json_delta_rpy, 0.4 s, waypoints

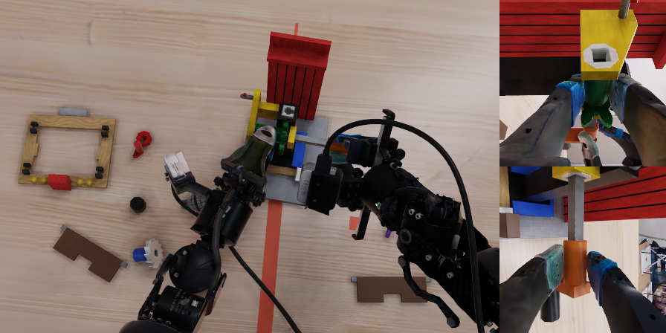R 356 -76 125, 66 43 -62, 71 -7 70, 16. L 364 12 122, 93 -37 1, -1 0 100, 18. Camera 45 9 909, 33 3 -94, 9 -100 0

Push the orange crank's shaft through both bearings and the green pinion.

{"right": {"position": {"x": 0.0, "y": -0.2, "z": 0.0}, "grip": 0.00}, "left": {"position": {"x": -0.4, "y": -0.9, "z": 0.4}, "rotation": {"roll": 0.1, "pitch": 0.0, "yaw": -0.2}, "grip": 0.35}}
